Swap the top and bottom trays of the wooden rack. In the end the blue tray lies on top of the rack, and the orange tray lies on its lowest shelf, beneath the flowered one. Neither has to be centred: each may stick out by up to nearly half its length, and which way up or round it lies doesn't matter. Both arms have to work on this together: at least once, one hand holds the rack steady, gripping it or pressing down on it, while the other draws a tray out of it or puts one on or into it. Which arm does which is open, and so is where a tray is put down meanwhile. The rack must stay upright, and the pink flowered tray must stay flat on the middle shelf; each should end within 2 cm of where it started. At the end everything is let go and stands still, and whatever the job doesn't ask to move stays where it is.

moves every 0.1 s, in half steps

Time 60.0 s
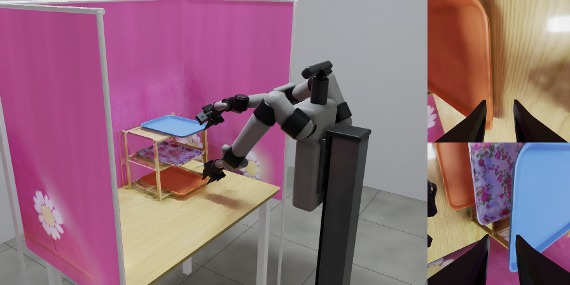C520 R491655726448577537438436546026e595618730 L494724724452580537564560452027e523652630

R539496485 L524500466
R523504497 L510502480
R513508500 L506506488
R510510503 L501508492
R510510503 L502506493
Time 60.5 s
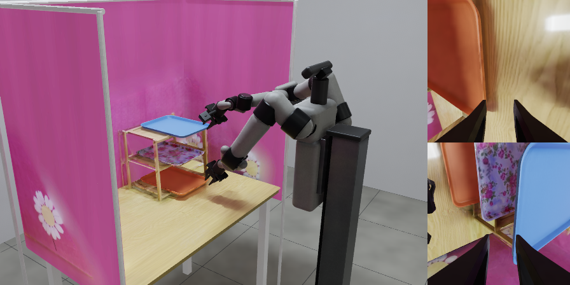C520 R494654724448577537438436546026e596617731 L496723721452580536564560452027e522652627

R510510503 L502506493
R510510503 L501506494
R507506502 L500504497
R504504499
hold
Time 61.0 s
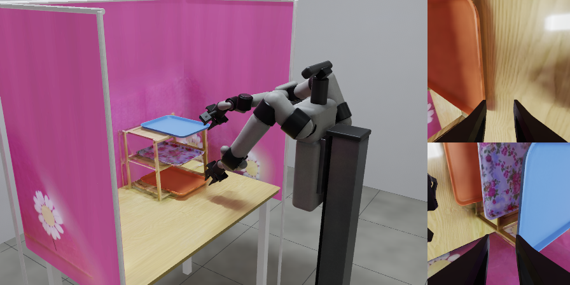C520 R495655725450578537438437547026e597616731 L496723721452580536564560452027e522652627

hold
hold
hold
hold
hold
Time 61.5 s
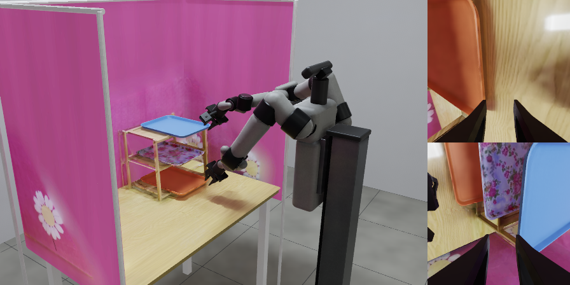C520 R495655724450578537438438547026e597616731 L496723720452580536564560452027e522652627

hold
hold
hold
hold
hold
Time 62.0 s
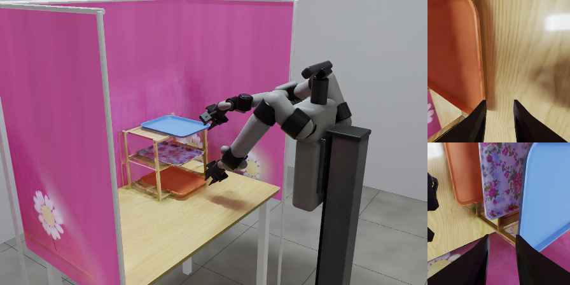C520 R495655724450578537438438547026e597616731 L496723720452580536564560452027e522652627

hold
hold
hold
hold
hold
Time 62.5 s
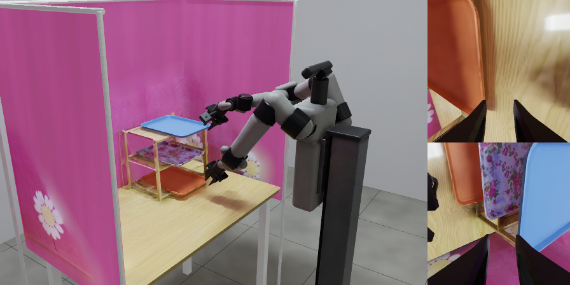C520 R495655724450578537438438547026e597616731 L496723720452580536564560452027e522652627

done
